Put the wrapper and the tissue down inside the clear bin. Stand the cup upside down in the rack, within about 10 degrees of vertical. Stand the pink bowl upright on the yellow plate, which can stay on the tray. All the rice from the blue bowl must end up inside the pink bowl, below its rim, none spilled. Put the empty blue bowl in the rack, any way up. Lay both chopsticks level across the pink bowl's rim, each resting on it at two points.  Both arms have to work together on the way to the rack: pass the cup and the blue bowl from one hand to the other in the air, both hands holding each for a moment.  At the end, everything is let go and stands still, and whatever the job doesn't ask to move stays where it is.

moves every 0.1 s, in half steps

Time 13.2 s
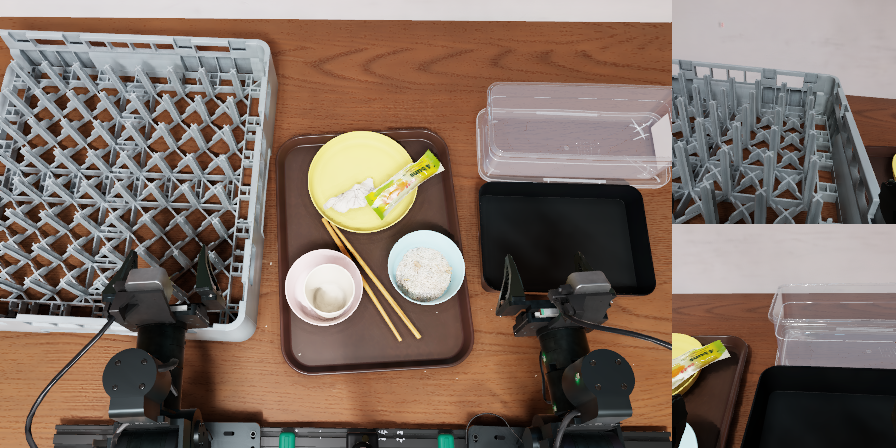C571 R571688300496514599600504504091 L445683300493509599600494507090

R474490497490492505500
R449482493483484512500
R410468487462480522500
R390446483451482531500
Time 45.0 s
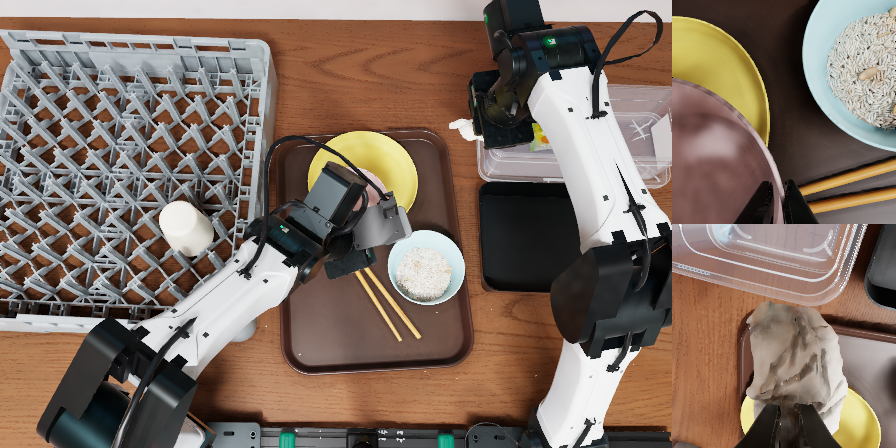C571 R556688349496598519513520403007 L512707315546583533533519407005

R631504559514522501500 L549494626506498495497
R613510561514518501500 L529492591506498495497
R595514563514514499500 L514486559504498496497
R565510546510508499500 L505486530
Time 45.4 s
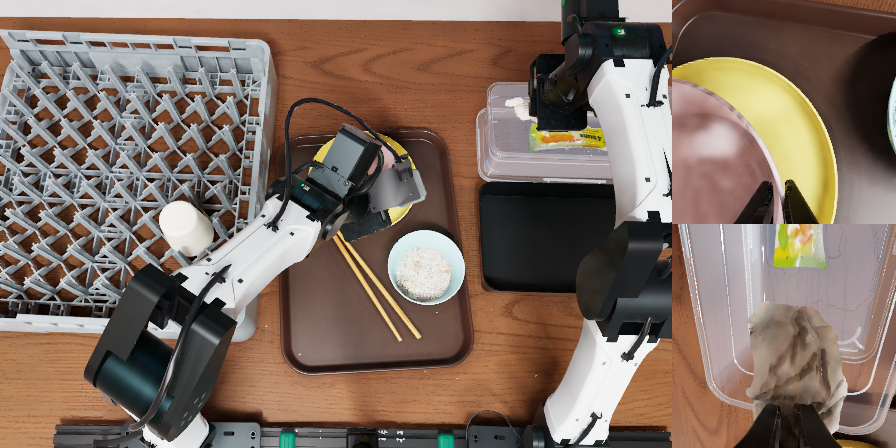C571 R575691358500597525500525403007 L517707327546582535534520408005

R548504535510506499500 L506488523
R525496524508502499500 L504492518
R510490517506498499500 L504496516
R499490512504496500500 L504494516
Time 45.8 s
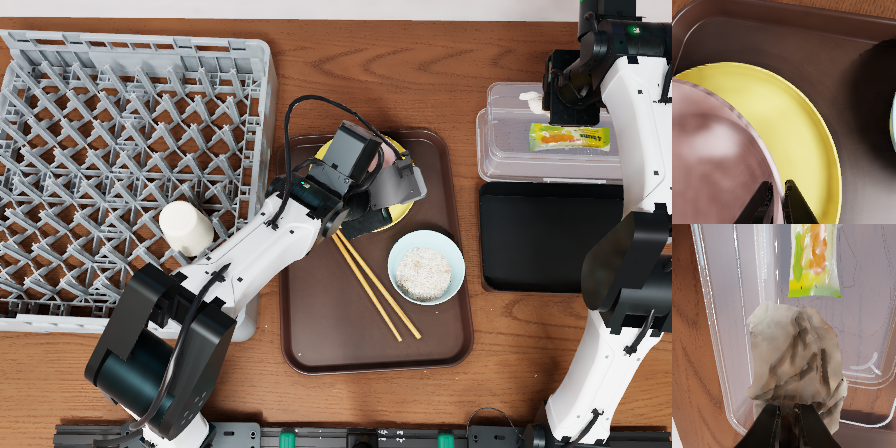C571 R581692361501596528496528404007 L517707328546581536534521408005

R497490510504496500500 L504494516
R497492506 L501494514
R499492506 L501496508
R498494504
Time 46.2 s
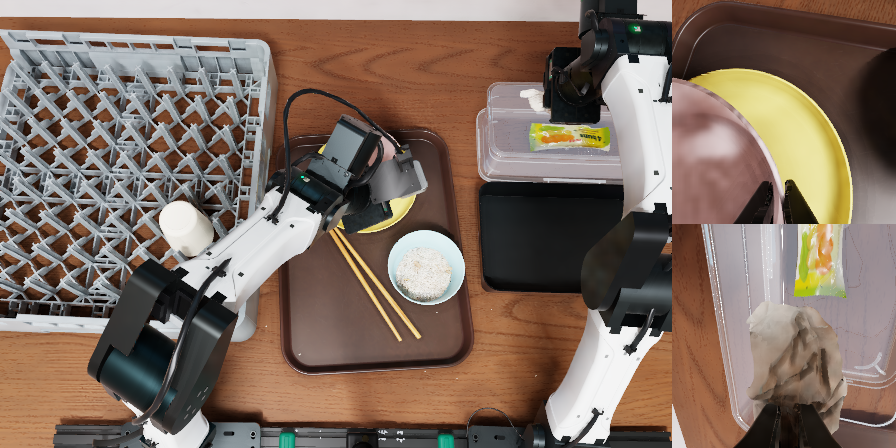C571 R581692362501596529496529404007 L517706330547581536534521408005

R498496504
hold
hold
hold
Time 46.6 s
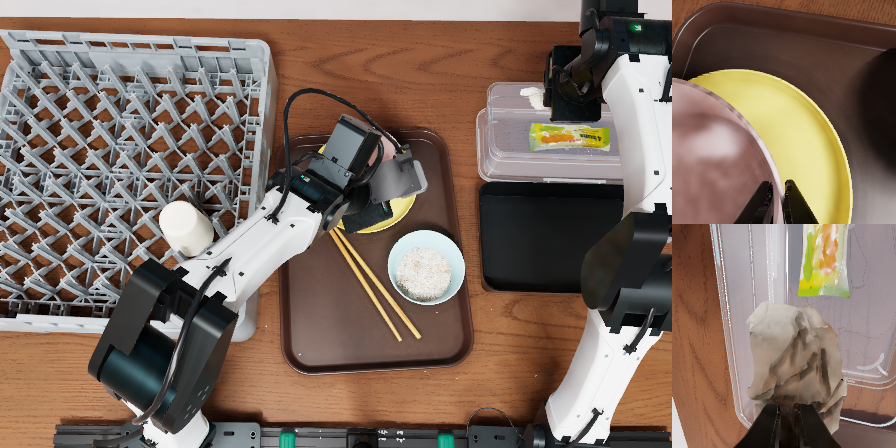C571 R581691362501596530497530404007 L517706330547581536534521408005

hold
R498530502486500501500 L493518495498500502497
R499560506474502503500 L487534489494500503497
R498596496470502503500 L482556486492502503497
R496614484472502503500 L478574482490504501497
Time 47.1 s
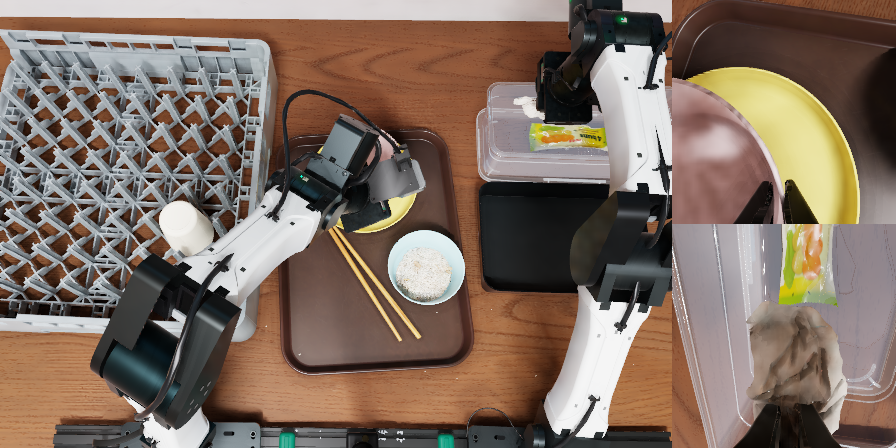C571 R581699363500598519497519402007 L517707331547580536534521408005

R496602482482502502500 L479582476490504503497
R497598486490502501500 L483578476490504503497
R497594486492502501500 L490556479494504501497
R498592484492502501500 L492540483
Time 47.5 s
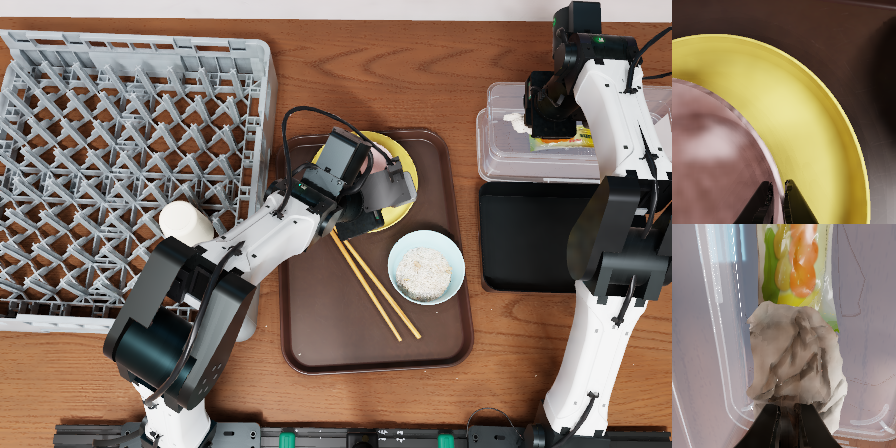C571 R581714364500599516497516401007 L516717330548581533533519407005

R498572484492502501500 L492526483
R498554484492502501500 L492522483
R499532486494502501500 L497512490498500500532
R499522488 L500504498500500500532
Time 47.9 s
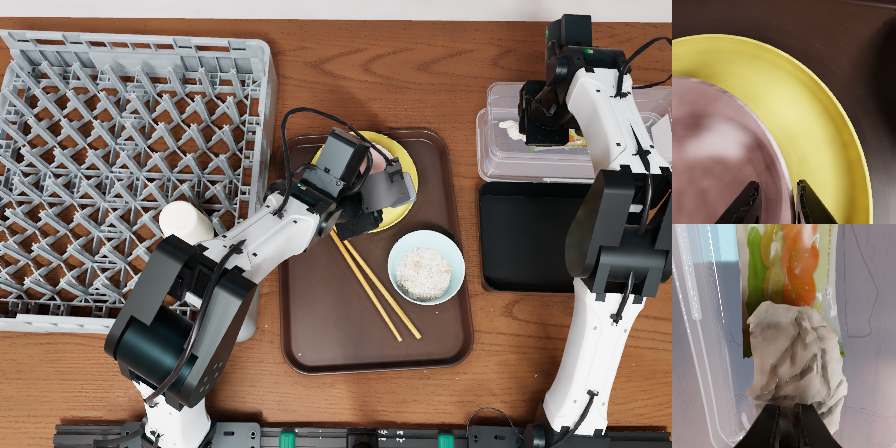C571 R581720364500599516497516401007 L516718330549581533533519407015

R498520484494502501531 L500506498500500500519
R498520484494502501531 L500506496
R498518484494502501517 L500506496
R498520484 L500506496
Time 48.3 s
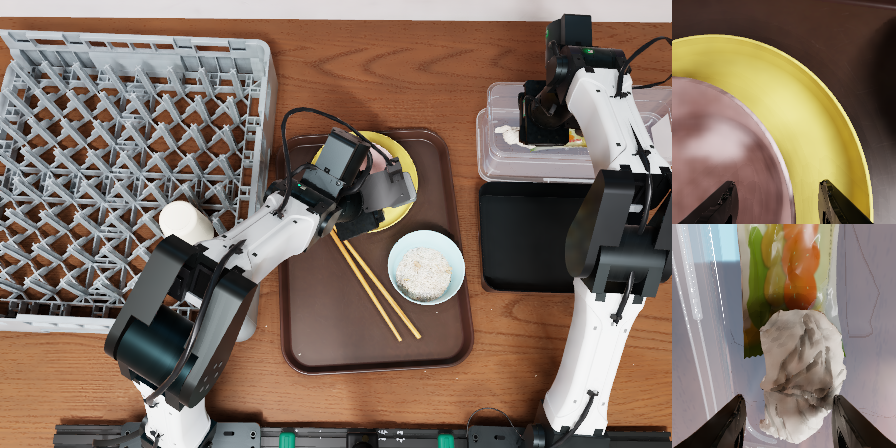C571 R581720364500599516497516401037 L516718330549581533533519407035

R498518484 L500506496
R499514488 L500506496
R500502498500502500500 L502472496504500498500
R501490510504502500500 L505440493508502495500
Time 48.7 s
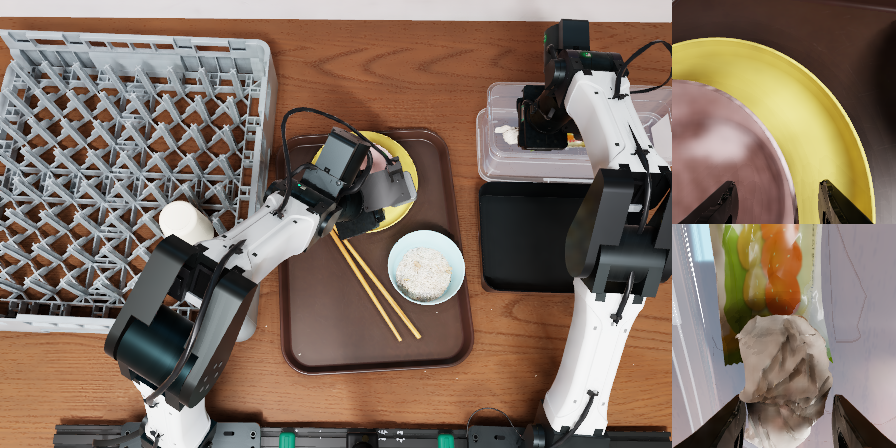C571 R581722363500599514497514401037 L516717330549581533533519407035

R501448514510502499500 L491402489505496493500
R500406518514502499500 L481366488505492491500
R499350510518500498500 L449360489500478484540
R499304510524500498500 L417374490494466481540
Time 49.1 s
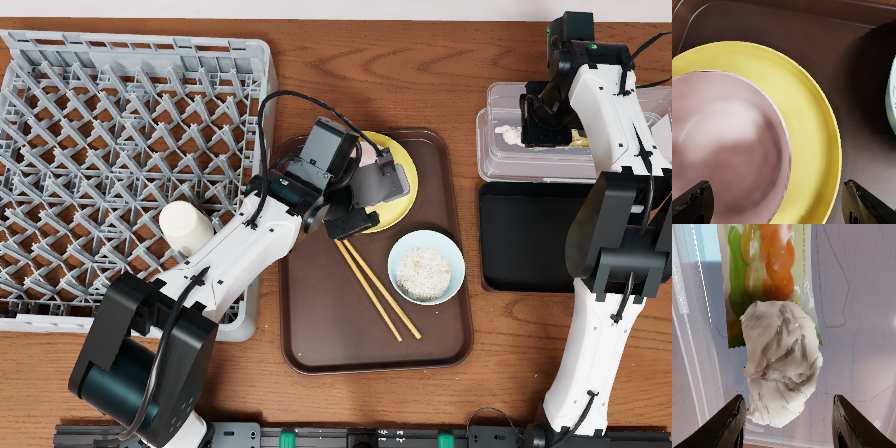C571 R581715361500599511497511401037 L509703327548581534538516409065

R484302484526494495500 L386396484483454476534
R470318463525488491500 L375414475477450472516
R453372410514474478496 L375412473479450468508
R436428370502462464500 L379408474480450466500
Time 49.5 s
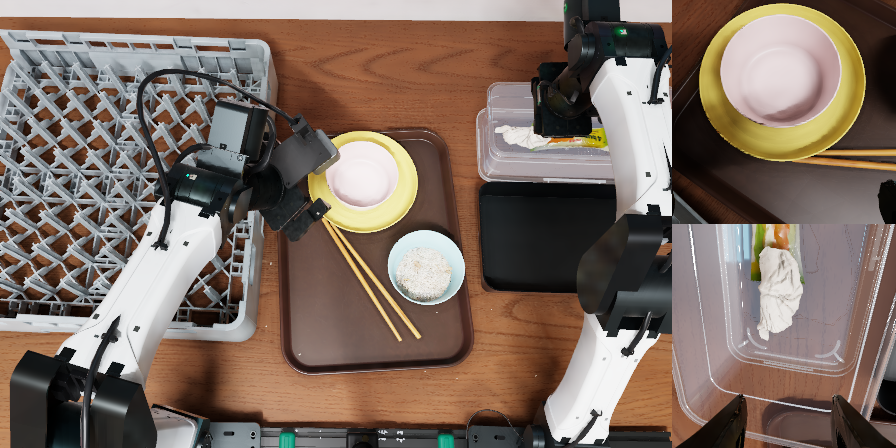C571 R576694352502598518504518402035 L487688325547579539563501423090

R435466354503454451500 L383414478480452464500
R446472361509452447500 L386418484480452462500
R458472364516450444500 L396414485484456461500
R464472369525450445500 L407410479490458463500
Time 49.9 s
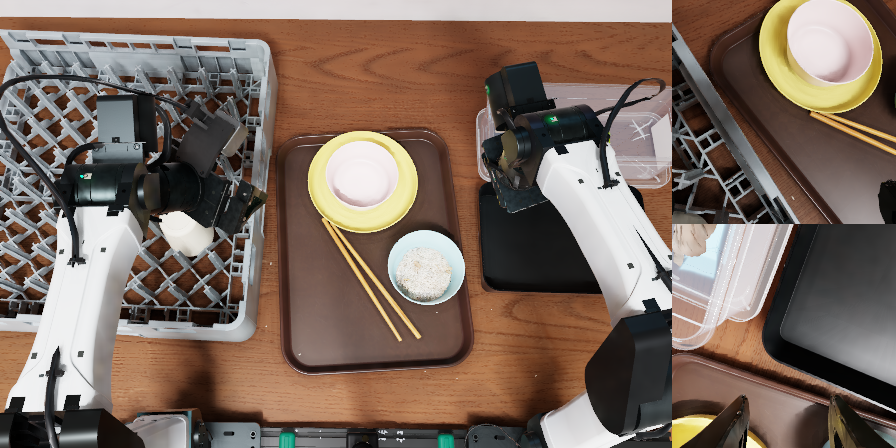C571 R562694327518596523536515408034 L465679322548578541581478446090

R465480371529450447500 L442418482499472470500
R465486375533450446500 L471428487504484476500
R466492381539452450500 L497450490504494483500
R466498387543454453500 L505464493505498489500
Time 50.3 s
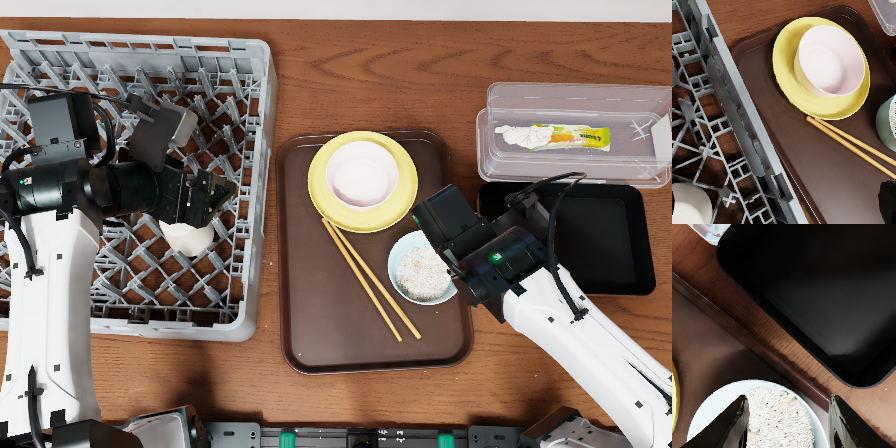C571 R552697303528586542568513428034 L458672321552573544584468455090

R470504399546458459500 L507474493505498493500
R473508410548464463500 L505476493506498497500
R483488449546484479500 L503478494
R490464483546500497500 L503478494
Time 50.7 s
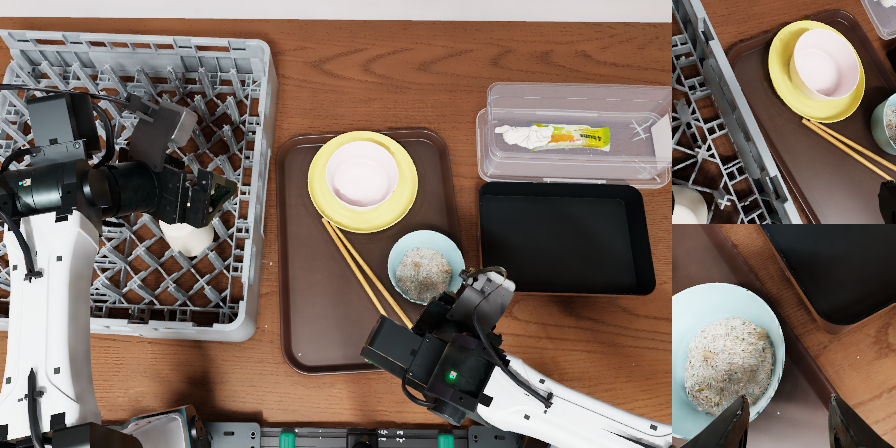C571 R545702287529573562585509449034 L459671321552572545583468455090

R499458506537508506500 L503482494
R505468510524508504500 L502488496
R509476509516506502500 L500496498
R507480507514502501500
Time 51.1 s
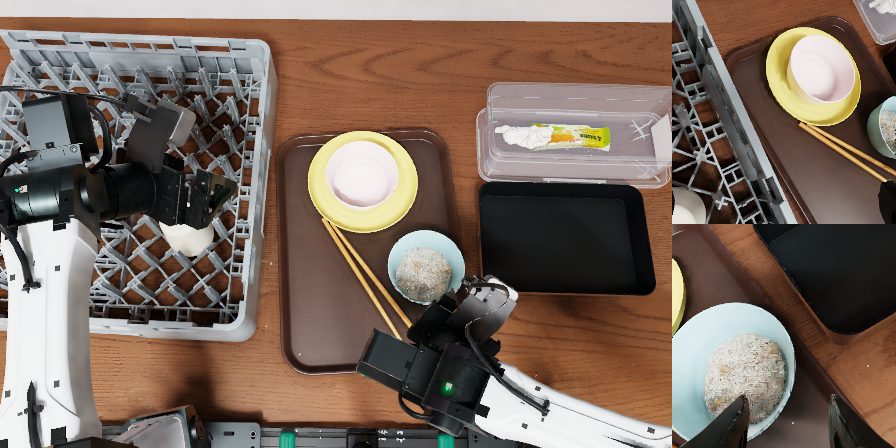C571 R545699288530568567584516447034 L459669320552571547583468455090

R507482505512502499500
R507482505510502499500
R504484504508500501500
R502488504506500501500
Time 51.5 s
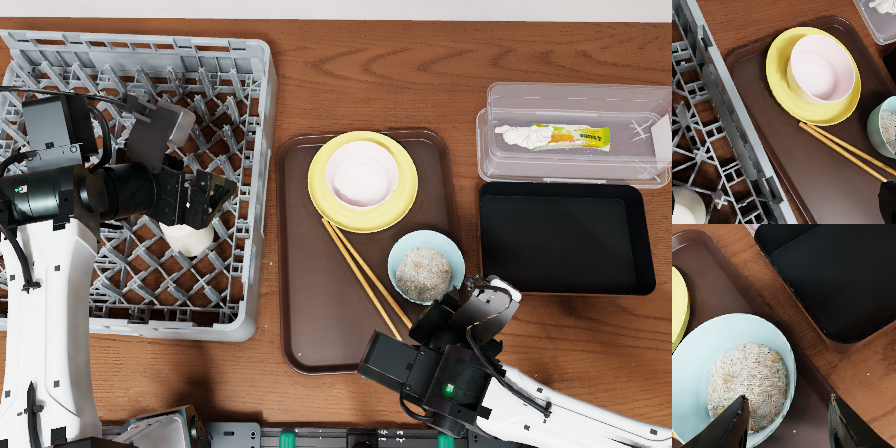C571 R545698288531565569583517447034 L459669320552571547583468455090

R502492502
R500500500
hold
hold
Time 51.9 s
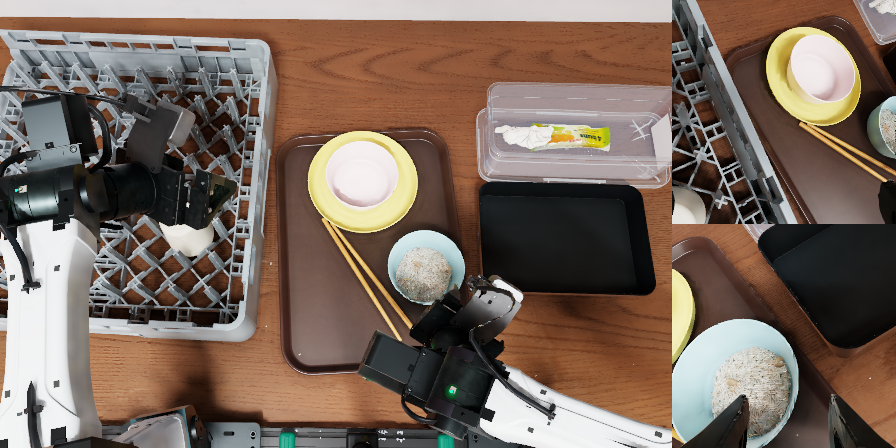C571 R545697288530564571583518448034 L459669320552571547583468455090

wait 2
R519504512498502500500
R539506526498506498500
R548516537
R544528542495496494500
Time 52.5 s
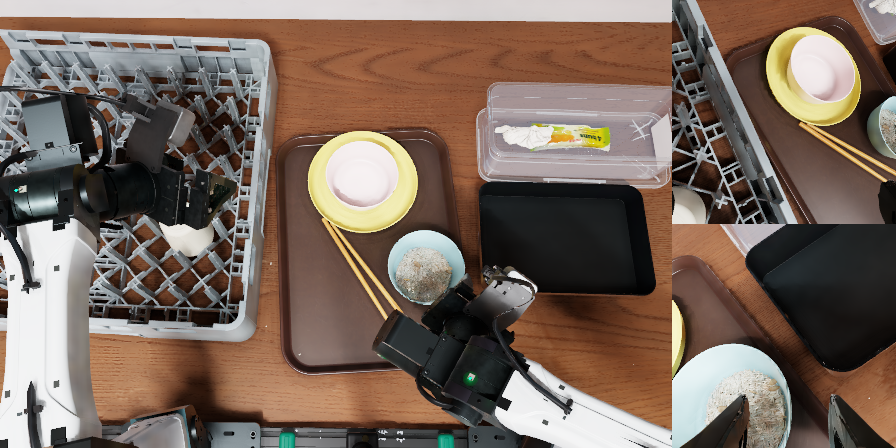C571 R551698293532563571579523444034 L459669320552571547583468455090

R525556526489490487500
R507578509482486482500
R494588503482488484500
R492588501487492489500
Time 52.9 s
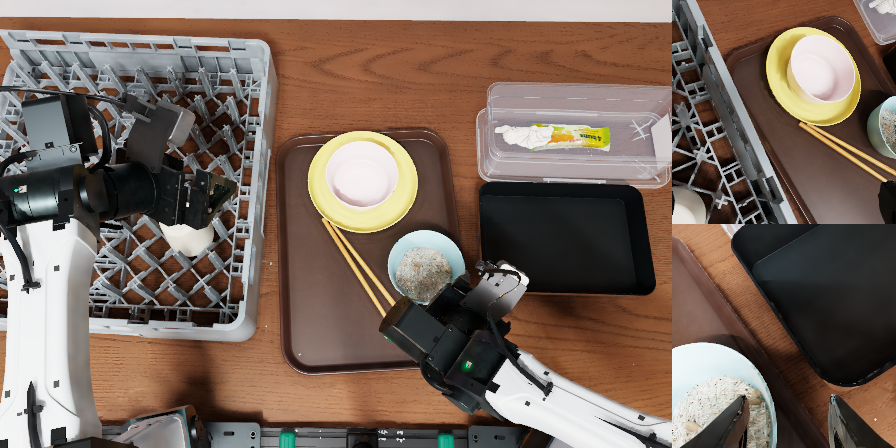C571 R552709296533563570583516446034 L459669320552571547583468455090

R492576503491496495500
R492570503494496499500
R492550503
R494534503496498500500
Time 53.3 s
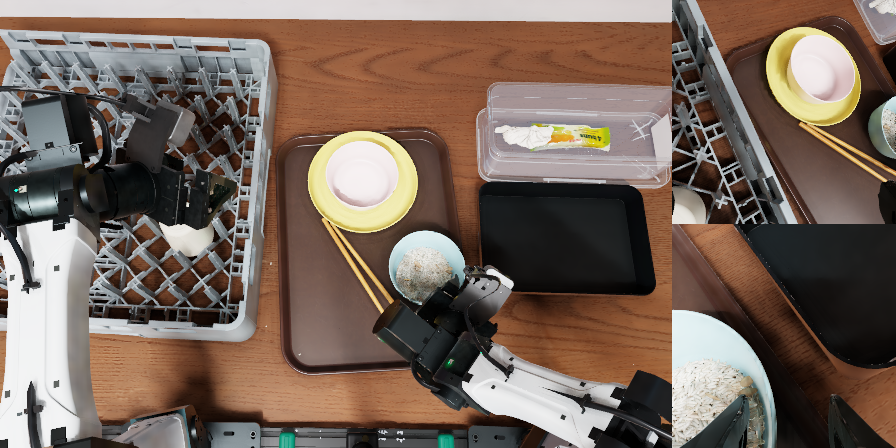C571 R550718297533563570583516447034 L459669320552571547583468455090

R494520501
R498516498494498499500
R498510496494496503500
R494502499497496506500
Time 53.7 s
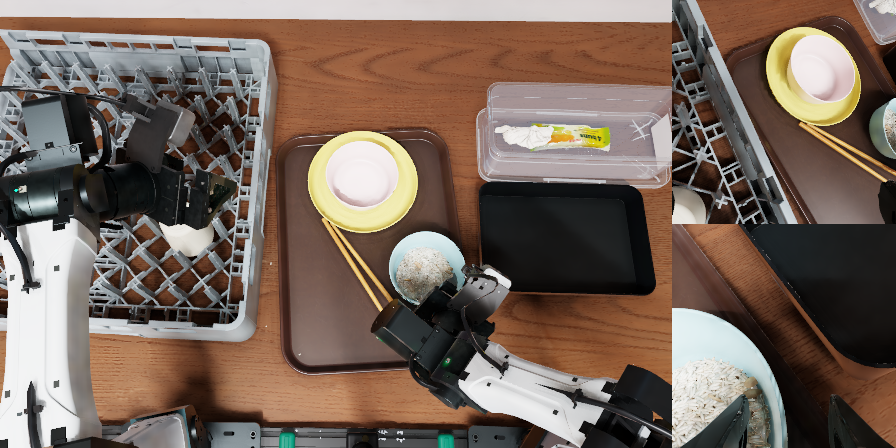C571 R550719298533562571583517447034 L459669320552571547583468455090

R494502499496496504466
R492502499496496504466
R494504499496496502489
R494506499496496502492
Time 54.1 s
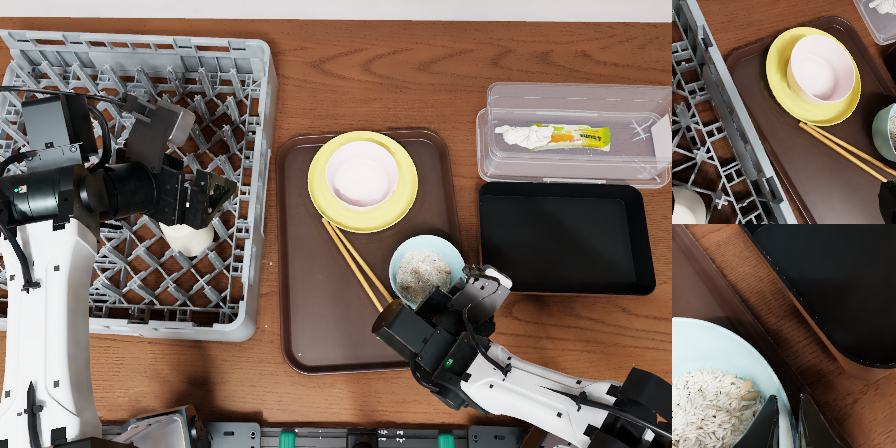C571 R550719298532562571583518447008 L459669320552571547583468455090

R496506498496496502492
R496506498494496503493
R496506498494498503493
R496508498
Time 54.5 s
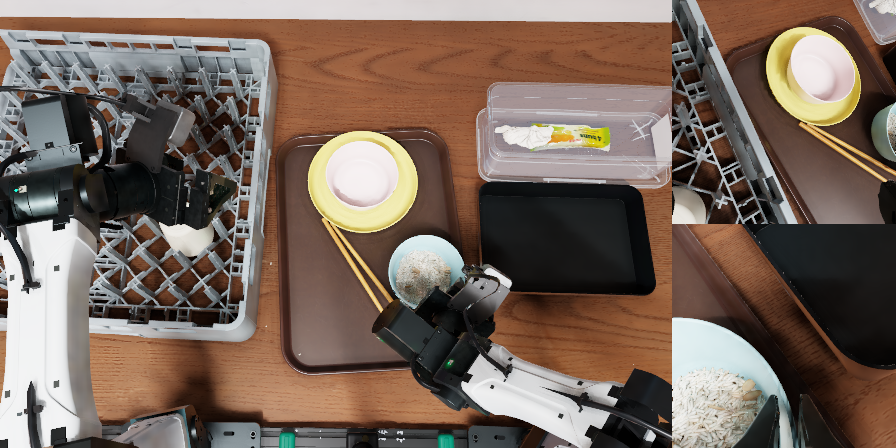C571 R549718298532562572583518448008 L459669320552571547583468455090

R484478506499498508493
R475448515503500512493
R476402519505500514493
R476360525511502513493
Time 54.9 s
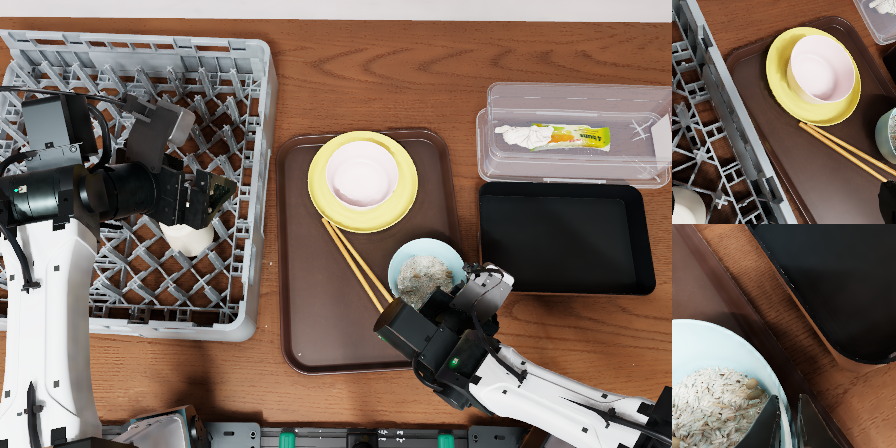C571 R549713296530567568584514448007 L459669320552571547583468455090

R479336534515502513494
R486336542513502507494
R486370562499490494494
R480398582486476483494
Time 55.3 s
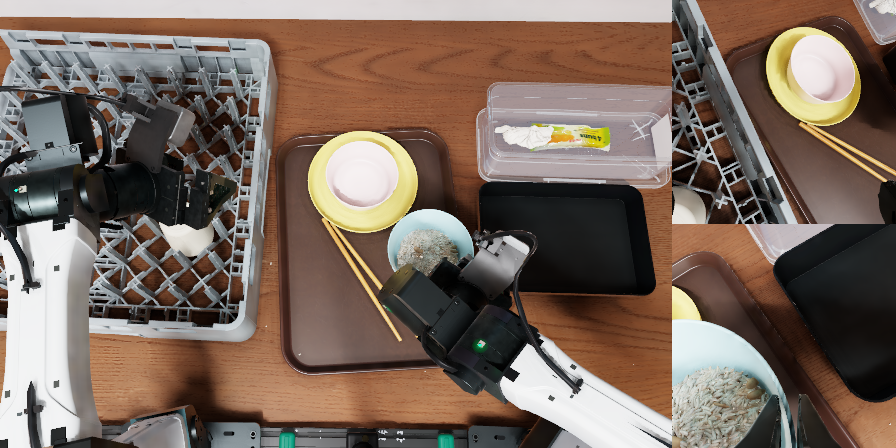C571 R547692302528568568585515450007 L459669320552571547583468455090

R469424606475454470494
R460444619468434463494
R451454626470418461494
R443454628476406462494
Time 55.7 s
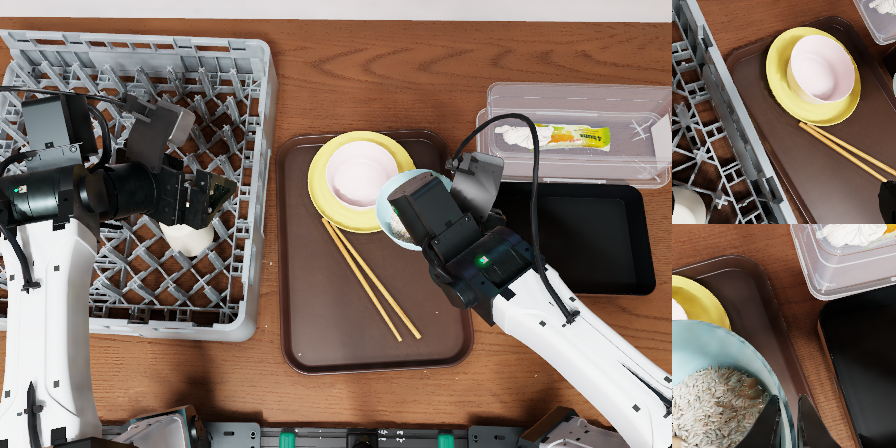C571 R544687318523575562595496470007 L459669320552571547583468455090

R441458627484400463494
R441462627490398465494
R442468625498398464494
R442472625504396465494
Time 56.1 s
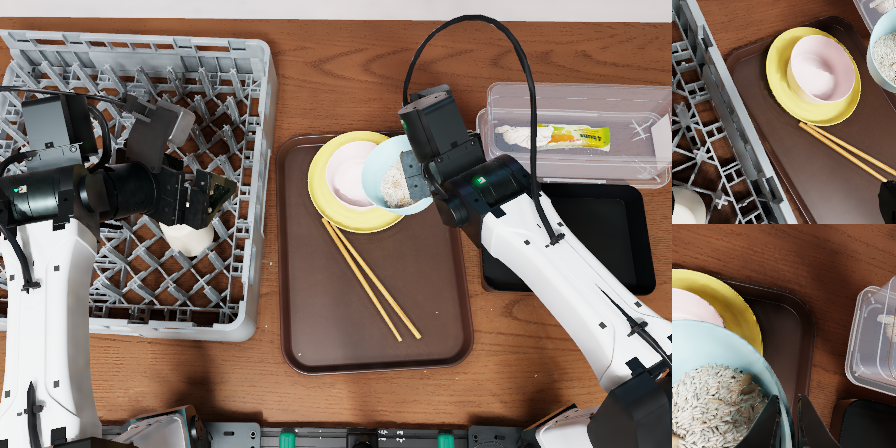C571 R535685340503579561594477524007 L459669320552571547583468455090

R444474620514398464494
R444476620521400466494
R442494602524402463494
R441510589524404463494
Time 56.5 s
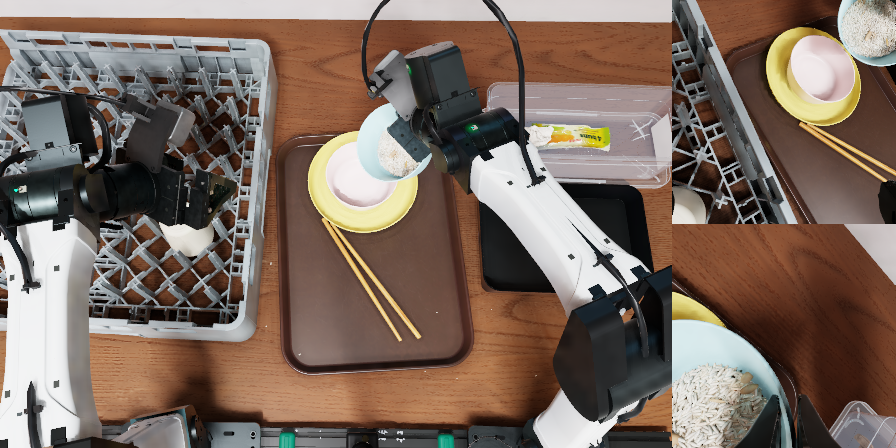C571 R527687357486576563567460563007 L459669320552571547583468455090

R452486565527424471494
R465450554530444481494
R480434540527468491494
R489436533522484498494
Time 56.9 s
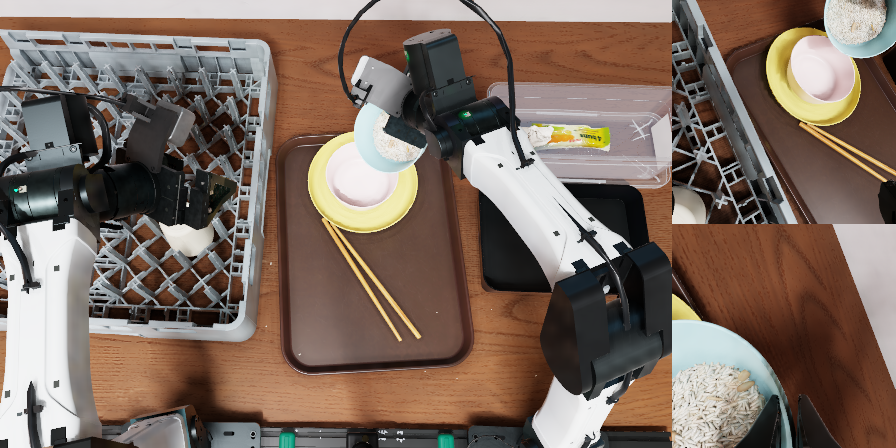C571 R523687362476573564542449575007 L459669320552571547583468455090

R494456523514494501494
R498460522510498503494
R498460522511500505494
R498460522511502505494
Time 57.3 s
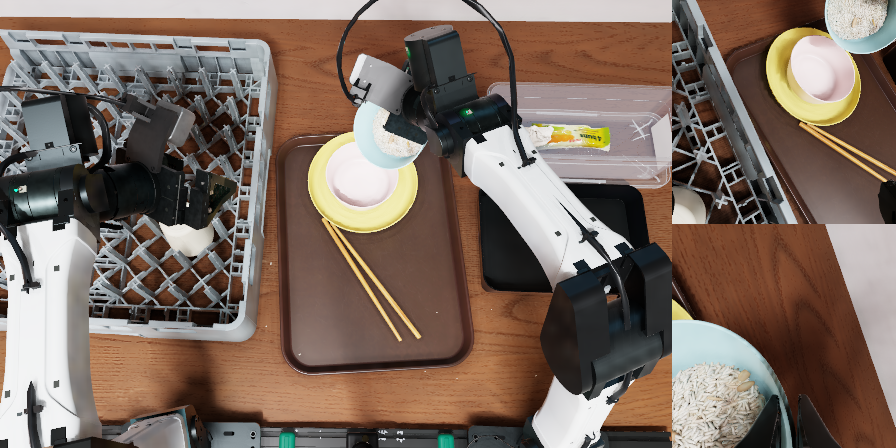C571 R522685364474571565539446575007 L459669320552571547583468455090

R500470516507502505494
R501482510
R501492506
hold
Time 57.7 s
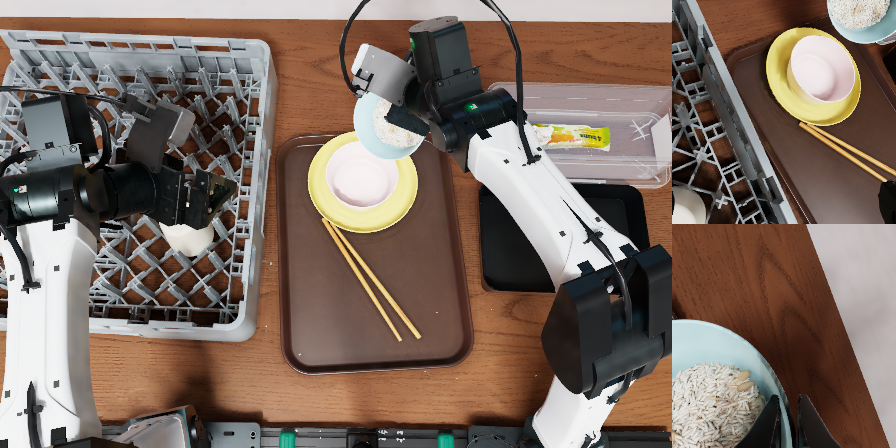C571 R522681365473569567540445573007 L459669320552571547583468455090

hold
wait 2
R492508483504500498494 L500502502498500498500
R486514465509498493494 L500504502
R485532453520498482494 L500504502
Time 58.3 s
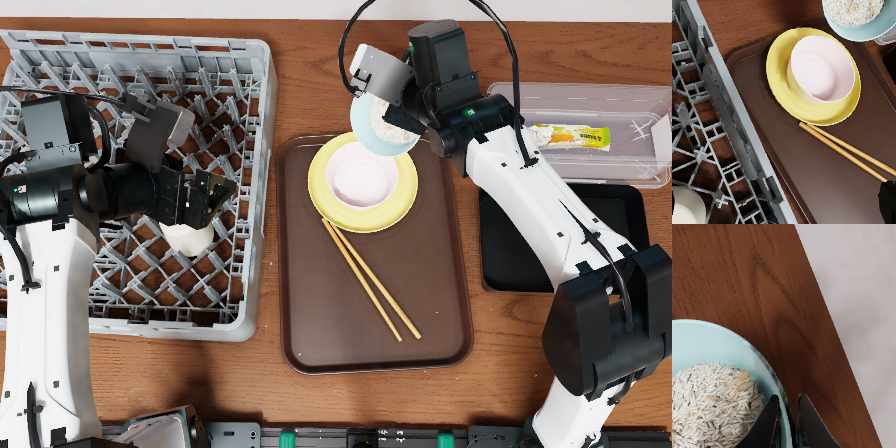C571 R520683365472565570540441570007 L459669320552571547583468455090

R484536441531500473494 L500506502
R486514445545502465494 L502502502
R497500448548506459494 L502500500
R505494455546508455494
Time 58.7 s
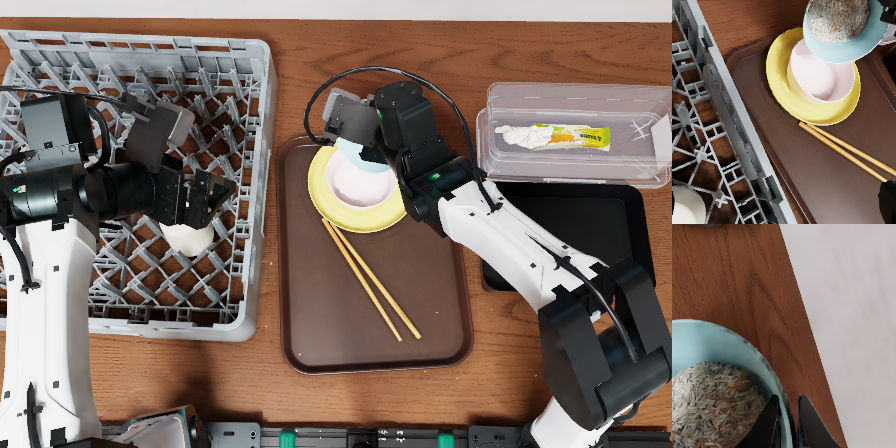C571 R513686359476549584531422555007 L459669320552571547583468455090

R512492459541510454494
R516502462534512454494
R516512464530512457494
R514520464526510459494
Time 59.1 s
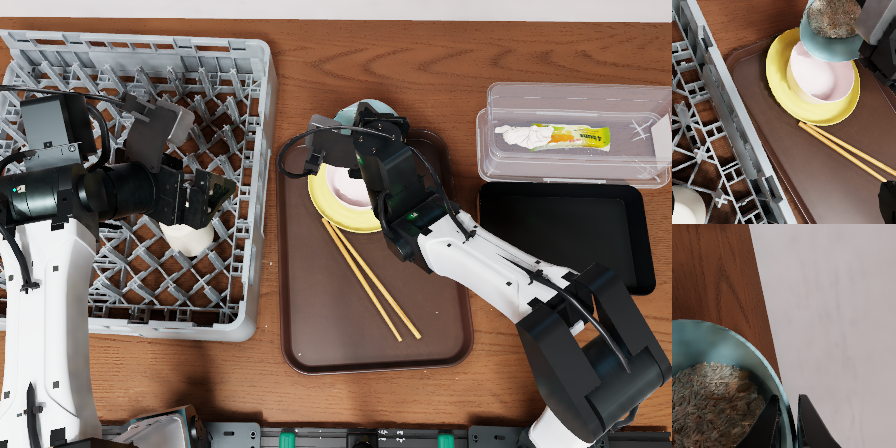C571 R510684356483533593519408535007 L459668320552571547583468455090

R512536463524510457494
R510546461522510456494
R508556459519510454494
R508556459517510454494
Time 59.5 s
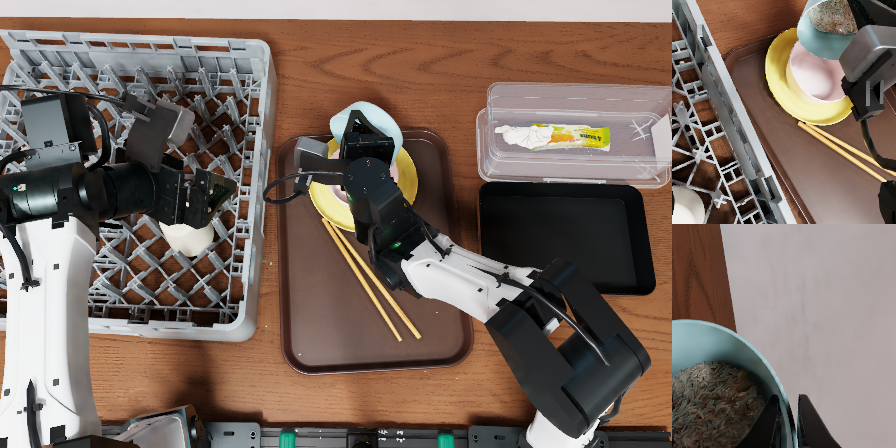C571 R508683353487518597509402519007 L459669320553571546583467455090

R508550461519510454494
R508548461519510454494
R506548461519512454494
R506550461517512454494
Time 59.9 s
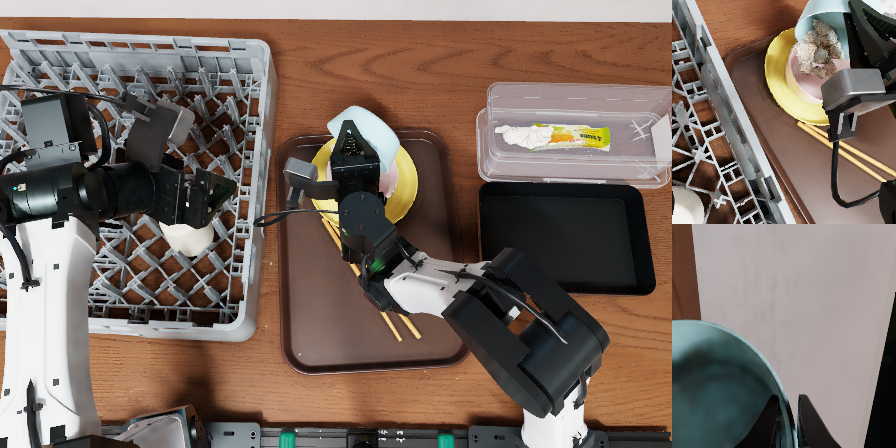C571 R505684349490499600496400499007 L459669320553571546583467455090

R506550461515510454494
R511544467510510459494
R513538473504510463494
R514536478497508472494
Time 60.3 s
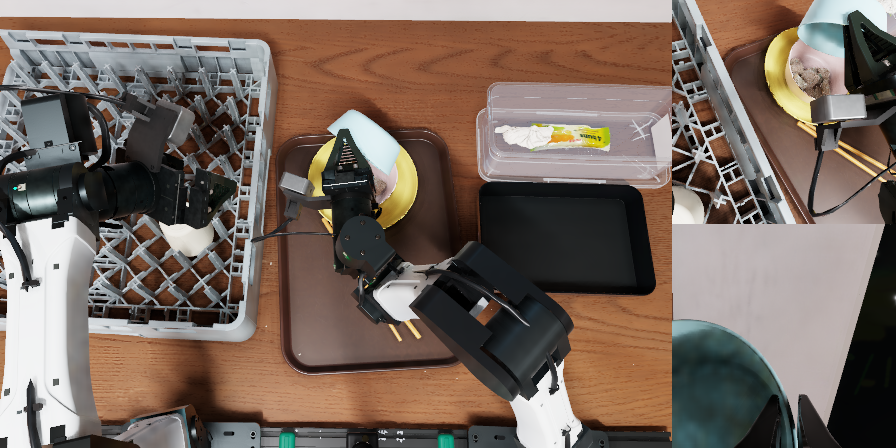C571 R504684346492489599484402488007 L459669320553571546583467455090

R514536482494508479494
R513528489495508486494
R514520495495508490494
R512518495495506492494
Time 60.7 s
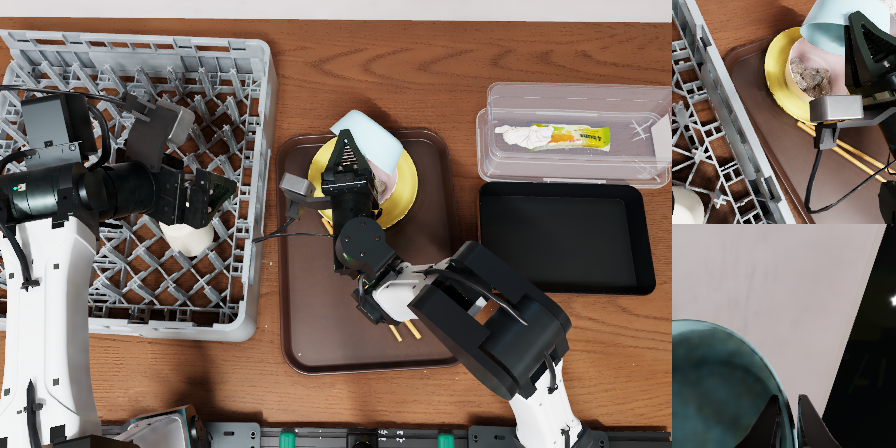C571 R504684346493489599481403487007 L459669320553571546583467455090

R512518495495506492494
R511490487497504494494
R512462481500504496494
R518436482498500504494
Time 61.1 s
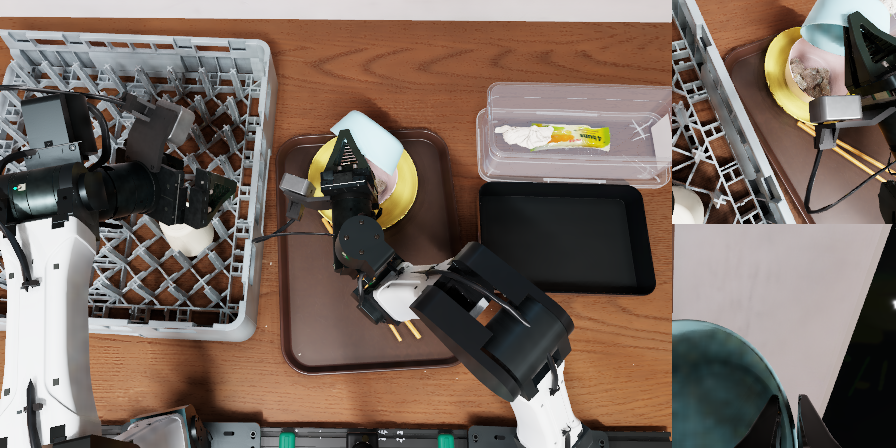C571 R504683346493490599479403489007 L459669320553571546583467455090

R526410483501496514494
R528424483497482534494
R525454485493468547494
R519482488486456558494
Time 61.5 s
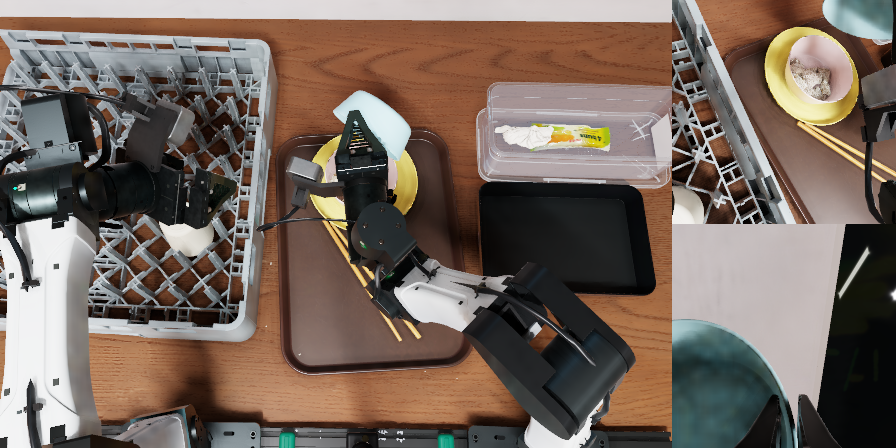C571 R508670346487488598497401487007 L459669320553571546583467455090

R505490487483446566494
R496488482477440573494
R490488479473436573494
R487492475465436572494
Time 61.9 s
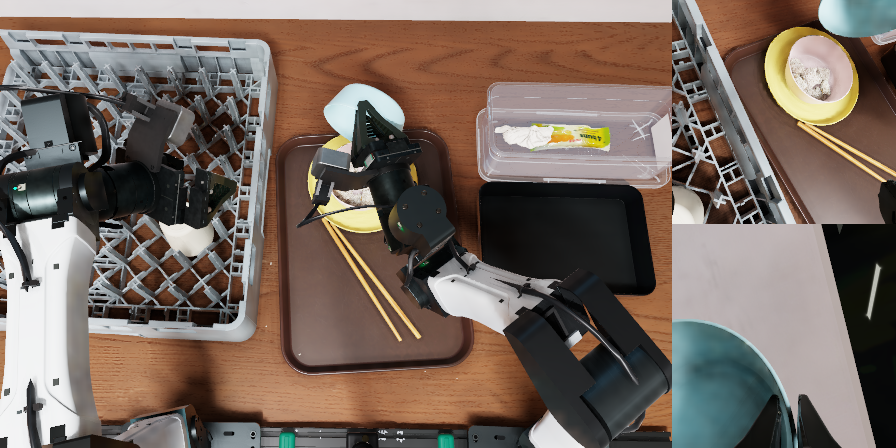C571 R509667348467488594532405499007 L459669320553571546583467455090

R485496473459434571494
R485492473455434569494
R483486474453434569494
R481490474446436566494 L514514501495504494500
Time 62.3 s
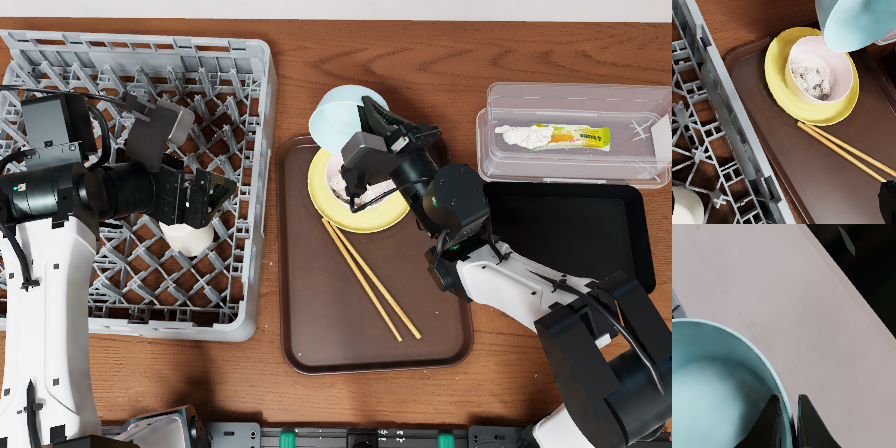C571 R509666348445491583558424530007 L459669320553571546583467455090

R479488476444436562494 L528530501488506485500
R480494478438438559494 L556516512491512471500
R480506480431440555494 L582496520496516456500
R477522474426440548494 L590474515499518448500
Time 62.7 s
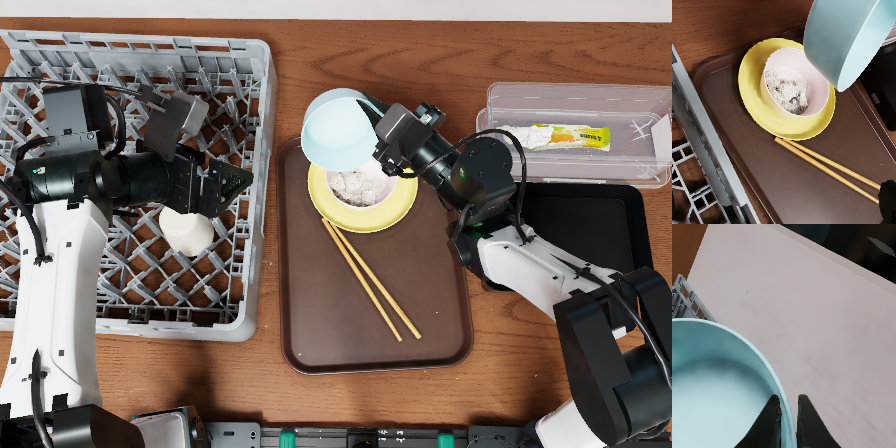C571 R508664348426492567563455564007 L466669324564564542576456451090

R477532470424442542494 L589460505496518444500
R481530472437452531494 L572470499493516452500
R485522475448464521494 L558482496490514461500
R490518481465478512494 L535496492489510475500
